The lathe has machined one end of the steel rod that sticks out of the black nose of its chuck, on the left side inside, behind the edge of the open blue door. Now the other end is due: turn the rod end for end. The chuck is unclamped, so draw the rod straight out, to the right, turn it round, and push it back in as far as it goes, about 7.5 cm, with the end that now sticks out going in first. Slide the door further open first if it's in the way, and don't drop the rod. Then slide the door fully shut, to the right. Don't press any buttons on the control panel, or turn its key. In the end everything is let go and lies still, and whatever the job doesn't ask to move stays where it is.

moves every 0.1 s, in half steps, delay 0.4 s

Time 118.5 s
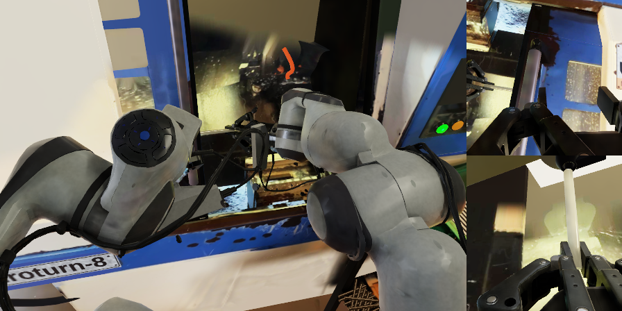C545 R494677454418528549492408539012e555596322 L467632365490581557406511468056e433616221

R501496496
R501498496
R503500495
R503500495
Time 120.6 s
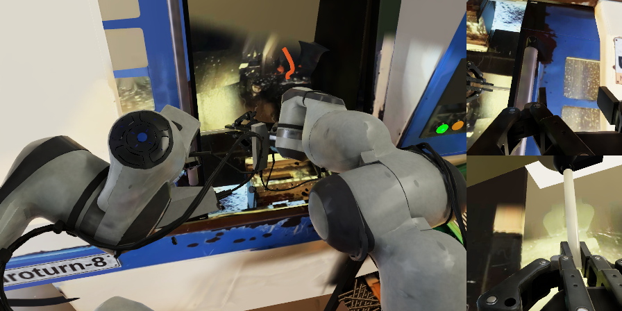C545 R494676453417528549492408539013e556596322 L466631366489581558405508471056e431616222

R491500496
R493500495
R493500495
R495500495
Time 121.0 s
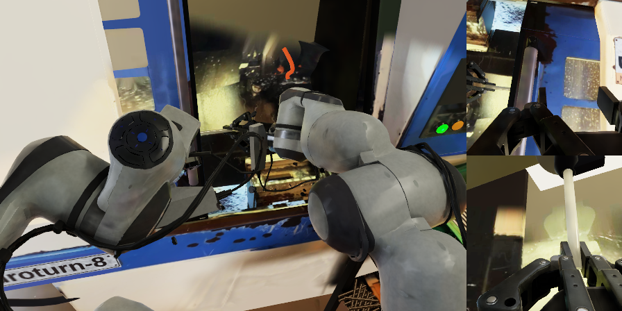C545 R492676453417528549492409540013e555596322 L466631366489581558405508471056e431616222

R495500495
R495500495
R495500495
R495500495
R495500495
R495500497
R497500496
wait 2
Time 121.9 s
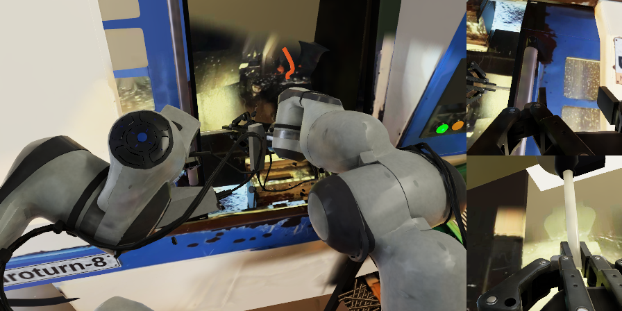C545 R492676453417529549492409540013e555596322 L466631366489581558405508471056e431616222

hold
hold
R500500500500498502490
R498500500499494504490
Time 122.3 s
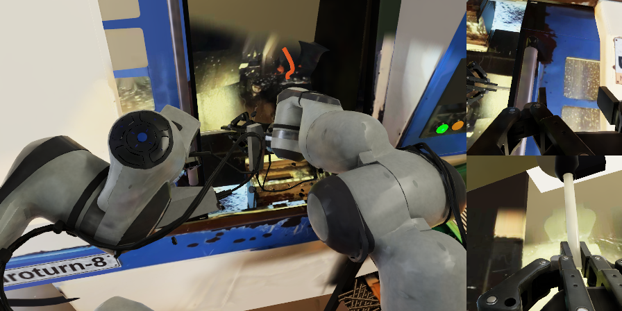C545 R491676452417529548492409540013e555595322 L466632366489581558405508471056e431616222

R494500501499492504490
R490500500499490504490
R482502500499492504490
R475502499499492504490
R465504497499492504490
R458504496498492502490
R455504497498494502490
R449504498498494502490
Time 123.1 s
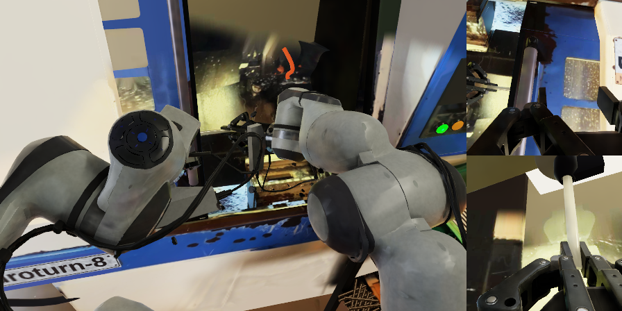C545 R491676452417528548492409540013e555595322 L466632366489581558405508471056e431616222

R436504494
R425504492
R425504492498494502490
R416504490499494504490
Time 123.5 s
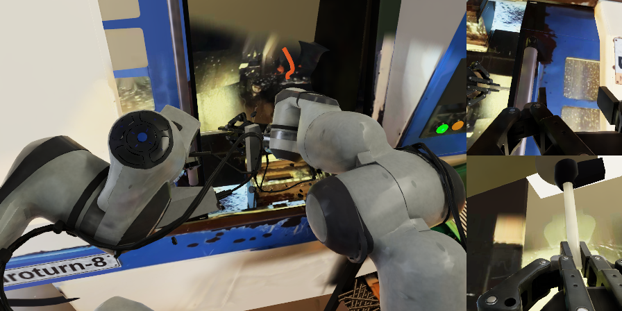C545 R489675451416528547492409540013e554595321 L466632366489581558405508471056e431616222

R412504487499494504490
R407504486499492506490
R411502485501490506490
R409502485501490506490
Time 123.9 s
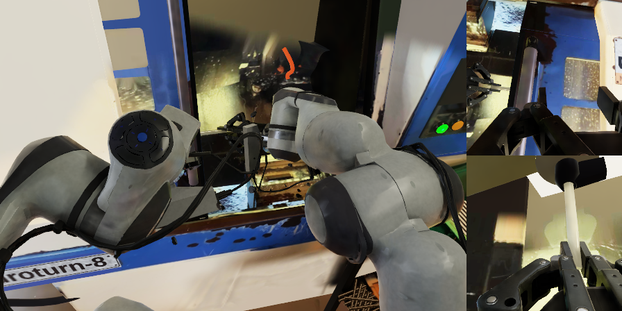C545 R488676451417529548491409540013e554595321 L466632366489581558405508471056e431616222

R407502484501490506490
R403502482501490506490
R398502481501488506490
R403502482501488506490
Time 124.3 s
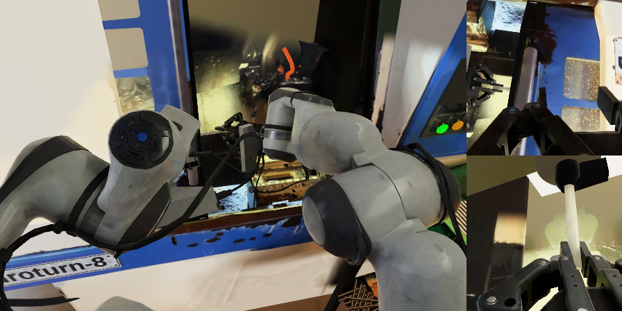C545 R486676451418530549491409541013e553595321 L466632366489581558405508471056e431616222

R413502482501488506490
R426502484502488508490
R438502486501488506490
R447500488501488506490
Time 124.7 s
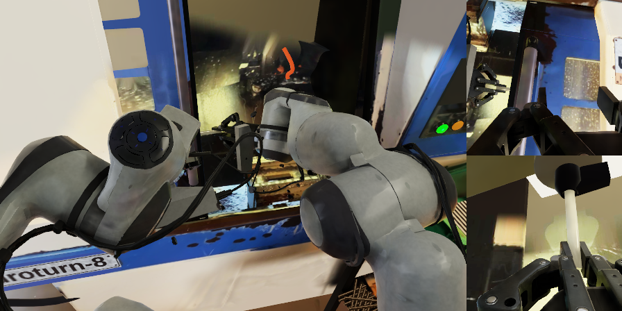C545 R483676451418530549491409541013e552596321 L466632366489581558405508471056e431616222

R451500489501490506490
R451500489501490506490
R453500489501490506490
R453500489501490506490
